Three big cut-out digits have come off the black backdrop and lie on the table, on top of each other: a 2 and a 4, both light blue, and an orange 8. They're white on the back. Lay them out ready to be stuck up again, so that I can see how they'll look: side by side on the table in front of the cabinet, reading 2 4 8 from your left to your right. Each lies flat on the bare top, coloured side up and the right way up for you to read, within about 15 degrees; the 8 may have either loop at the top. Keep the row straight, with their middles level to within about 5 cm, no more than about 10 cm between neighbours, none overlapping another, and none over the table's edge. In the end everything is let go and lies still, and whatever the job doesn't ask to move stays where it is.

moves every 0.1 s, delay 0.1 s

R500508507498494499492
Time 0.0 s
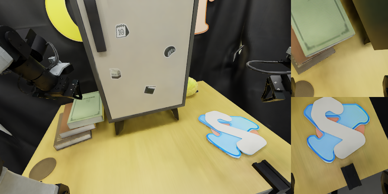C534 R604567325506587550599502484098 L426566349507589546599499487098

R499517515496488498492
R498534526492477498500
R496546535490469498500
R494554540491463498500
R491557541493459498500
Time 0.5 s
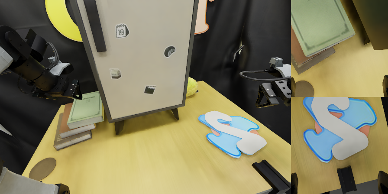C534 R605578332499591541600500502091 L426566349507589546599499487098

R489557541495457498500
R489556542496456498500
R489556543497455497500
R489556541497455497500
R489550538499457498500
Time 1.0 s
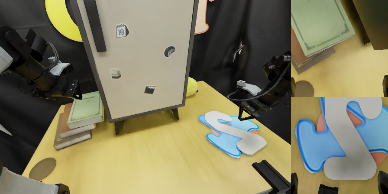C534 R604604346485596524588502548091 L426566349507589546599499487098

R490544537501459499500
R490536529502466500500
R490531522501472501500
R490518512501481502500
R491506507502488502500
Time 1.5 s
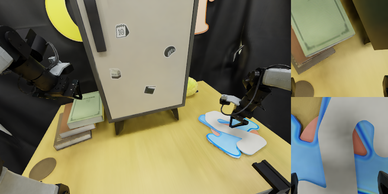C534 R603622358480597514561501579091 L426566349507589546599499487098

R492499503501492503500
R492497501501495503500
R491497500500496503500
R491497499499497503500
R492497499499497503500
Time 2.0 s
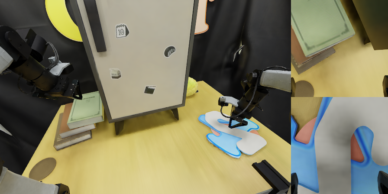C534 R603623359479597515556499583091 L426566349507589546599499487098

R494499498499498503500
R497501497
R499503496
R500503497
R501503498
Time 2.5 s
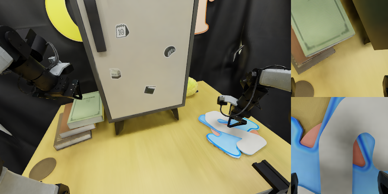C534 R601622359476596514554501584091 L426566349507589546599499487098

R501501499
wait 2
R501513499
R501523498499501500500
R501524498
R502524499
R503521502
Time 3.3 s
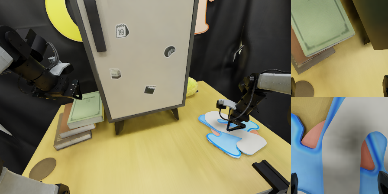C534 R600628358475596511554504584091 L426566349507589546599499487098

R502520502
R502518503
R502514503
R502512503
R502511502
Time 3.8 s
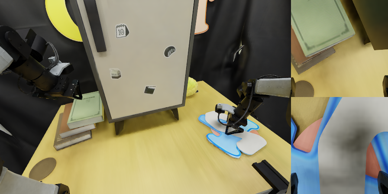C534 R600633358475596512554503584091 L426566349507589546599499487098

R502513501
R502514501
R501514501
R501511501
R501507500
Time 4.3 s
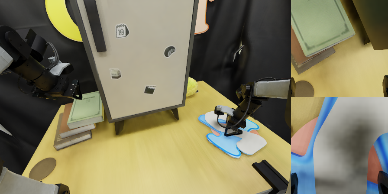C534 R601637358476596512554503584091 L426566349507589546599499487098

R501505500
R501504500
R501504500
R501504499
R501503499
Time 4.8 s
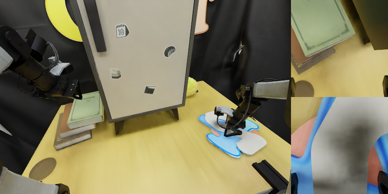C534 R601638358476596513554502584091 L426566349507589546599499487098

R501502500
hold
hold
R501501500500501500460
R501501500500501500460
R503501503501501498460
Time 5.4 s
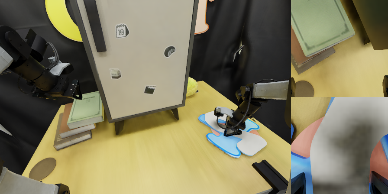C534 R600638357474596511554505584066 L426566349507589546599499487098

R503501502501500498460
R503501502501500498460
R504501502501500498460
R503501502
R503501502
R503501502
R503501502
R503501502
R503501502
R503501502
R503501502
R503501502
R503501502
R503501502
R503501502
R503501502
R503496502
R503491502
R503479502
R503467502
R486458497500506504490
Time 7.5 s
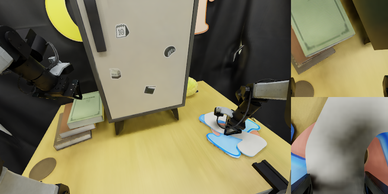C534 R600638357475596512554504584058 L426566349507589546599499487098

R466452488499512512490
R442452477497520522490
R423453471497525530490
R413457470495528536490
R412458474495531538490
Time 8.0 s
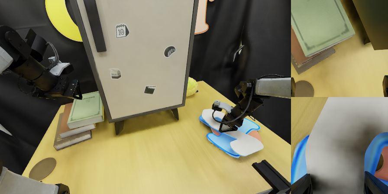C534 R586627351464592516567514573058 L426566349507589546599499487098

R415457479495531540490 L511503497501500494490
R415454481495530541490 L523506493501499487490
R416450483494528542490 L541510485501499477494
R417447484494526543490 L556508479502499468500
R418442486493522544490 L566507473502500462500
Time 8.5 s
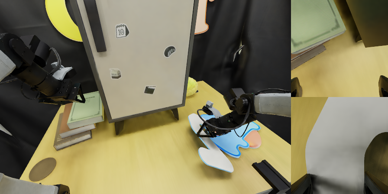C534 R554619338437574525575550543058 L432571346517588544598487488089

R419438488493519545490 L570505471501501458500
R420432493494516546490 L572503472499503456500
R422427495495514546490 L572501474498504454500
R425422497495513548490 L571498478496505453500
R428418498496513549490 L570495480495506451500
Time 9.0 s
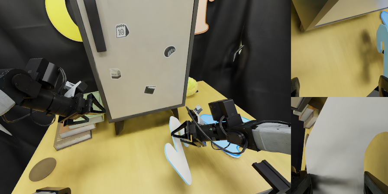C534 R523606329416544533551584519058 L457579332556572540581443487089

R438419497495513549490 L567490482493509450500
R447424496493512548490 L564486483492511450500
R463434496493510543490 L556480481491514453500
R475440496494509538490 L550476478492516456500
R489450500498507528490 L540471478494515464500
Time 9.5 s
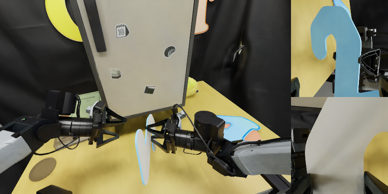C534 R498590323408505540506600500058 L482587322592533523535406496089

R497458502501505519490 L533470478497514470500
R502468504504504512490 L521469486501509479500
R501476502504502508490 L511473492503505486500
R500479500504501506490 L504477497504503491500
R500482500504501505490 L502483497504502494500
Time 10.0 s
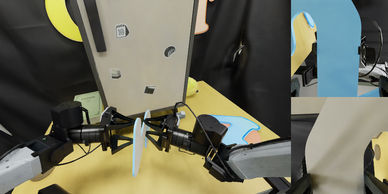C534 R497583324410495544493600498058 L490583317598513512513401500089

R500484500504501504490 L501489497503502496500
R499486499503500503490 L501492497503502497500
R499489499503500502490 L501495497502502498500
R499491499 L501497497
R499491500 L500499498
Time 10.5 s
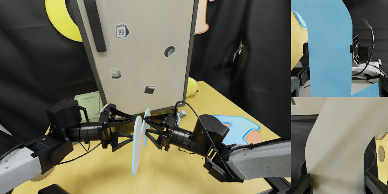C534 R497581324411492544491600500058 L491580317599508511508400496089

R500492500
R500495500
hold
hold
R500502500 L500502501
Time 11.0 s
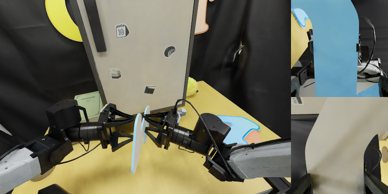C534 R497579324411489544489599502058 L491579316599507510508400496089

L500502501
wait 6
L504503500501500499500
L508504499501501497500
L512504499502502495500
L512500501503501494500
L509494503503499495500
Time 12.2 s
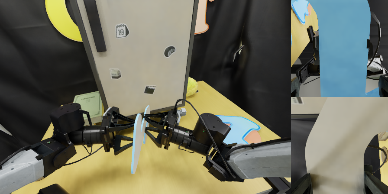C534 R497579324411489544489599503058 L493583314600506507507400497089

L508490503504498495500
L507488502504498496500
L509491501503498497500
L509494502501498498500
L509495502501498498500
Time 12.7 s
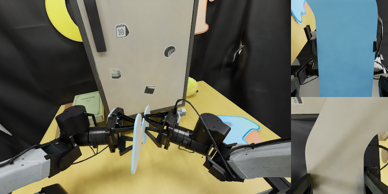C534 R497579324411489544489599503058 L497583314600504505504400495089

L506494504501497498500
L503494504501497498500
L501494504501497498500
L501494504
L501494503
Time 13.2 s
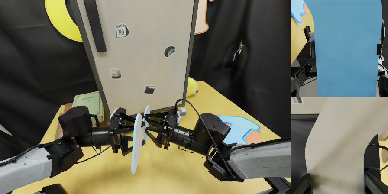C534 R497579324411489544489599503058 L499583314600504506504400495089

L501495502
L501495502
L501496501
L500497501
L500498500
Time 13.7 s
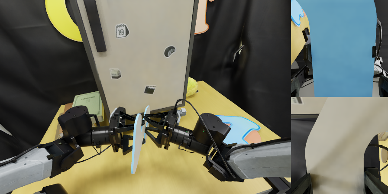C534 R497579324411489544489599502058 L499582315600503508503400495089

hold
hold
L500499500500500500460
L500499500500500500460
L500499500500500500460
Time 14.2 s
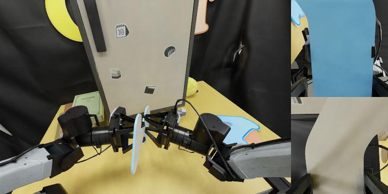C534 R497579324411490544490599502058 L499582315600503508503400495065

L500500500500501500460
L500500500500500500460
L500500500500500500460
hold
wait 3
R500499500500500501533
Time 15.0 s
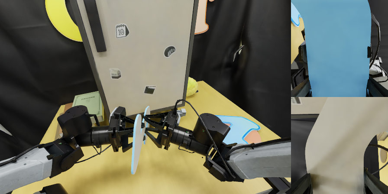C534 R497579324411490544490599502058 L499582315600502508503400494059

R500499500500500501533
R500499500500500501528
hold
hold
R499502500
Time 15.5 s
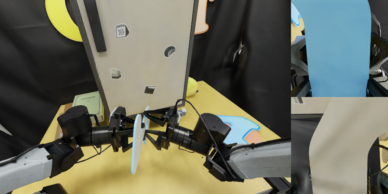C534 R497579324411489544489599503090 L499582315600502508503400494059

R499503500
R503503500
R507503499
R517503497 L497512502502498506490
R526502496 L494524504504496512490
R536508507504501490500 L492542499507495526490
R541516518508501479500 L491554492511496536490
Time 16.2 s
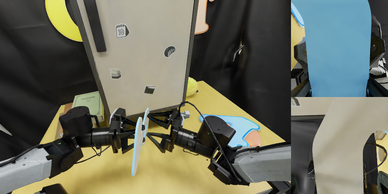C534 R503581324412491546491600502090 L498587315599511511511401493059

R546531527509500466484 L484560484513500546490
R547544529509498457484 L476567478512503553490
R551546526508494453491 L464570484511503558490
R557548520506491451500 L455570490510503561490
R563547514504488451500 L446568502510502562490
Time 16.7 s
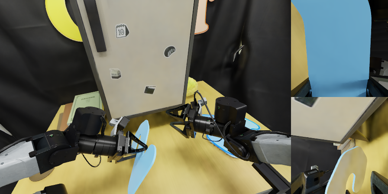C534 R525591340419523553535593513075 L493603309580558514560423477059

R566546509502485452500 L441566509509502562490
R568547506499482452500 L440560514510503558490
R569547504497481452500 L441553516510504554490
R569545502496478453500 L450541515509505543490
R571543502496477454500 L458534514508505534490
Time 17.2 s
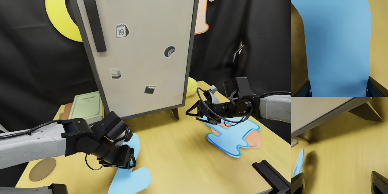C534 R550602352436559548575562523075 L478624313532593517592474471059

R573544503494476455500 L471527509505504522490
R574543503492475456500 L480525504503503514490
R571541502490476460500 L485524500502502509490
R569537501489476463500 L488523499501501506490
R559533496489480469500 L491519499501501505490
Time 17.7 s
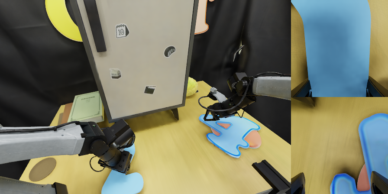C534 R578618361465587534589519541075 L471633316513597521594495467059

R549529494489483475500 L492517499500501504490
R530518490491488484500 L492515498500501504490
R517509489493492491500 L491514497500501504490
R508502489494495496500 L490511496499501505490
R504499490495497499500 L490509496499501505490
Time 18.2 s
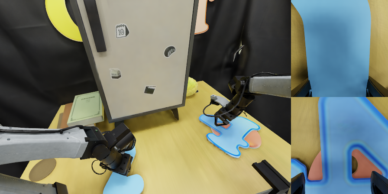C534 R593627363484595526584499554075 L472637317513597522594495466059

R503499490495499500500 L490508496499501505490
R502500490495499501500 L489507496499500505490
R502501490495500501500 L489508495499500505490
R501501493496500501500 L488508495498500506490
R499501495 L490507495498500505490
